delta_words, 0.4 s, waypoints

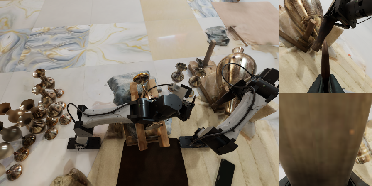R 506 619 379, 23 82 52, 65 27 -71, 44. L 226 542 265, 86 33 38, 50 -52 -69, 8. Camera 942, 1 86 51, 100 -1 0

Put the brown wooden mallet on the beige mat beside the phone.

R right 31 down 47 near 46 tipnear 9 cw 8 tipleft 7 close 24 L left 2 up 9 away 4 tipaway 1 ccw 1 tipright 1 close 8
